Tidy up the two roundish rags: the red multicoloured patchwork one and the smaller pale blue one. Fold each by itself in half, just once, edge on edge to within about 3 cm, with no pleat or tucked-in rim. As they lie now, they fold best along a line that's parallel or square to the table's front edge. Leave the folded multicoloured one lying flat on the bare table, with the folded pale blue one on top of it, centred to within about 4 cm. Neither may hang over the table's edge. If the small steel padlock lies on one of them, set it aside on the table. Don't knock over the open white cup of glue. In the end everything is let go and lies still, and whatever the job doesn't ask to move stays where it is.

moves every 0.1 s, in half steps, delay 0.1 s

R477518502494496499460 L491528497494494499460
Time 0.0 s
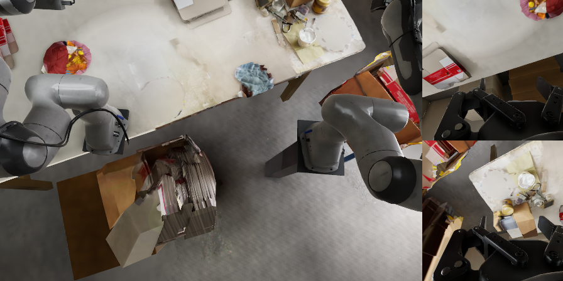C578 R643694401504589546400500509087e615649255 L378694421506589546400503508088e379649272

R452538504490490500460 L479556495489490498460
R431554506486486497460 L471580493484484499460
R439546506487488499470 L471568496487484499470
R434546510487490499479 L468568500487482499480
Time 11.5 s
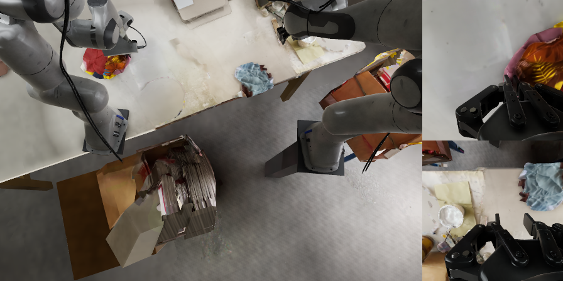C578 R578745406501600500407500463045e618623310 L403788413501600498401501485009e391627358

L607484528
L610484528
L611484527503502501491
L610484528
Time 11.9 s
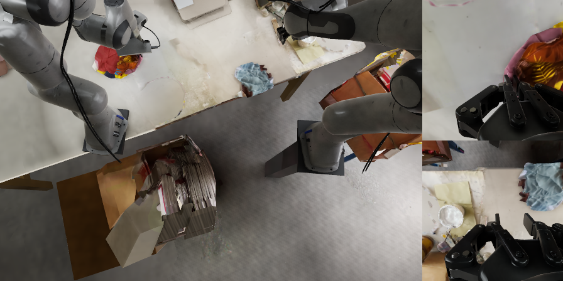C578 R578745406501600500407500463045e618623310 L417788414500600499401500486009e395628359

L610484528
L613484529
L610484528503502501491
L613484526
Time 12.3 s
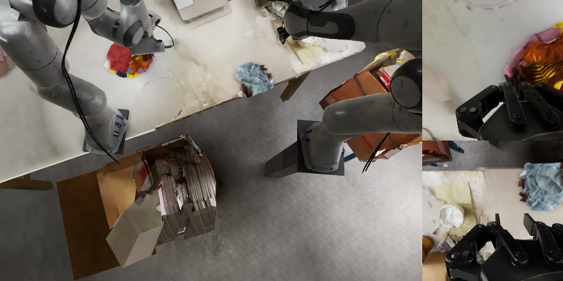C578 R578745406501600500407500463045e618623310 L430788414500600498401500487009e399629360

L613484526
L611484527506502501491
L613484526
L615484525
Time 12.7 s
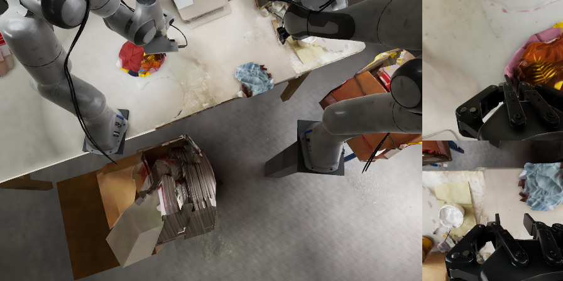C578 R578745406501600500407500463045e618623310 L445788415501600498401500489009e404631363

L612484525504502502491
L615484525
L616484527
L614484528
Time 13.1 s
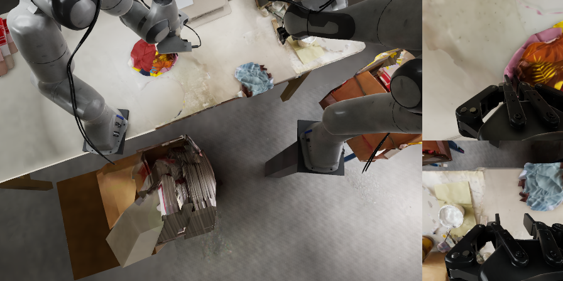C578 R578745406501600500407500463045e618623310 L459788416500600497400500491009e410634365

L616484527506502501491
L618484526506502501491
L615484525506502501491
L615484525506502501491
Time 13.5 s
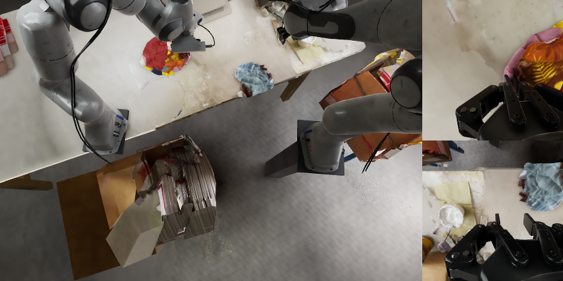C578 R578745406501600500407500463045e618623310 L474788416501600497400500492009e415637367

L618484526506500501491
L615484525506500501491
L616484524507500503491
L618484526507502503491
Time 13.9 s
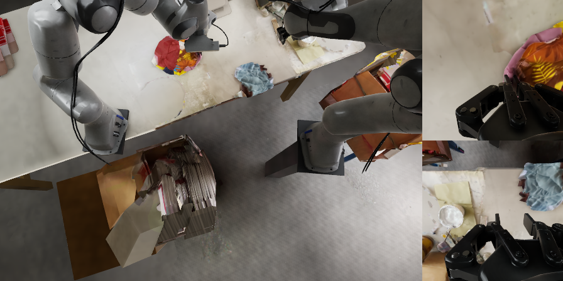C578 R578745406501600500407500463045e618623310 L488788417501600497400501493009e421642369

L616484524508502502491
L618484526508502502491
L619484524508500502491
L616484524508500502491
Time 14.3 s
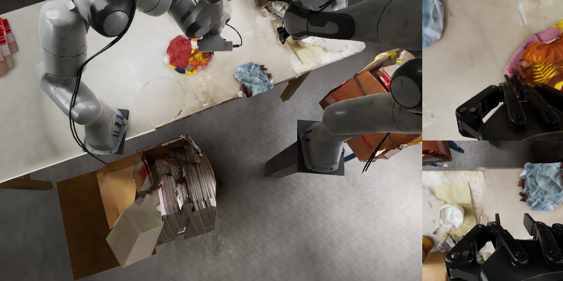C578 R578745406500600500407500463045e618623310 L502788417501600497400501495009e427647371

L609486510508510502491
L601486495508522502491
L579484477508534502491
L560484461507544500491
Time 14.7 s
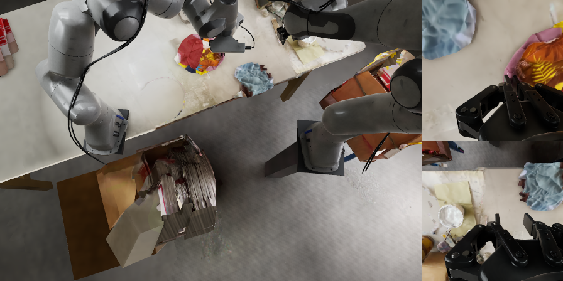C578 R578745406500600500407500463045e618623310 L515789416501600497400501502009e433651371

L539484451507550500491
L526484446506554501491
L512484440507556500491
L503484437507556500491
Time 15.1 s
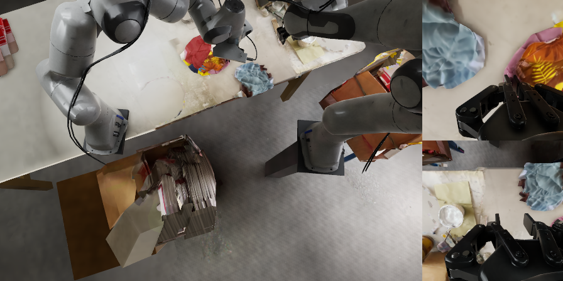C578 R578745406500600500407500463045e618623310 L520789408501600497403501526009e434652370

L492482432507556500491
L485482430507556500491
L477482431508556497491
L472482435508556497491
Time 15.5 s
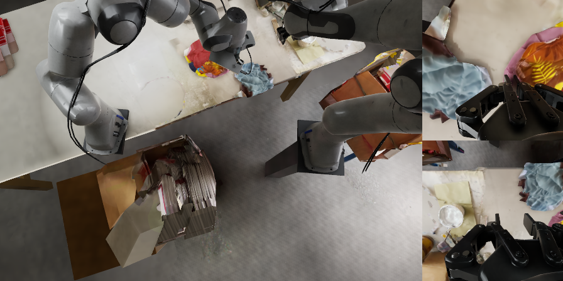C578 R578745406500600500407500463045e618623310 L520789398499600497414501551009e434650368

L466482436507556495491
L461482440507554495491
L456482448507552495491
L458482456508546497491
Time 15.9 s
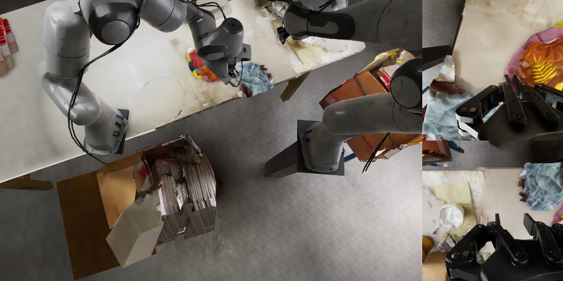C578 R578745406500600500407500463045e618623310 L516789387499600497432502573009e431647366

L460482464508540497491
L472482481508528497491
L475482485508522497491
L479482490508520497491
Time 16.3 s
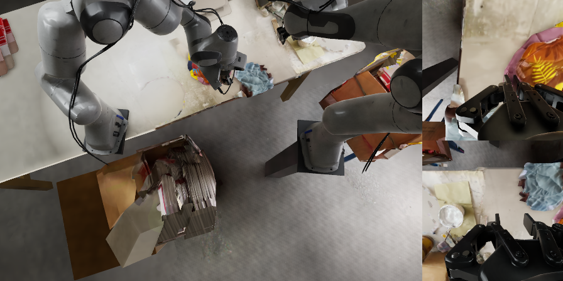C578 R578745406500600500407500462045e618623310 L511789381499600497446502584009e429644364

L482480491507520495491
L483480493507518495491
L483480493507518495491
L485482493508518497491
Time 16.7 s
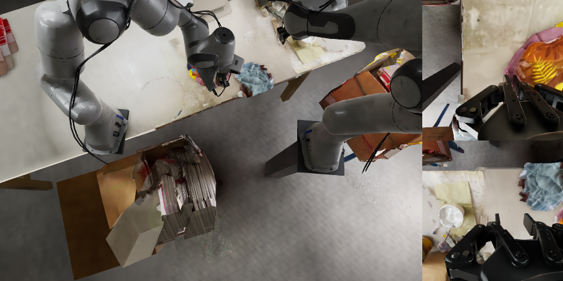C578 R578745406500600500407500462045e618623310 L509789379499600496453503588009e428642364

L487482495508516497491
L492482498508512497491
L494482502508508497491
L498480504507504495491
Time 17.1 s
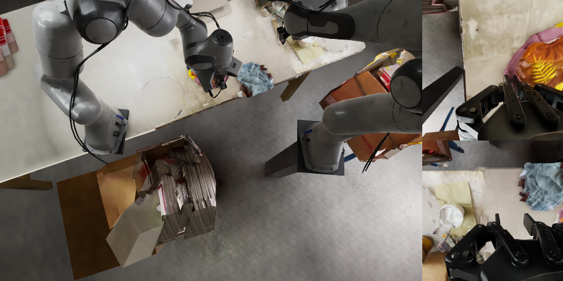C578 R578745406500600500407500462045e618623310 L507789377498600497459502591009e427642363

L500480507507504495491
L500480507507502495491
L501480509507502495491
L501482509508502497491
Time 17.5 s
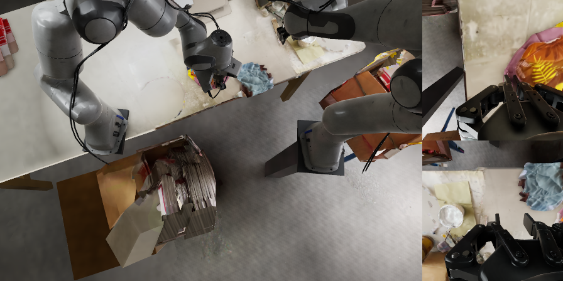C578 R578745406500600500407500462045e618623310 L506789377499600497460502592009e426641363

L503482508506500498491
L506484508
L505490507
L502496503
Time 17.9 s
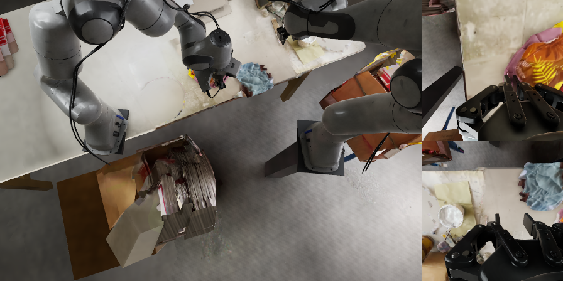C578 R578745406500600500407500462045e618623310 L506787377500600499461501592009e425640362

hold
hold
hold
hold
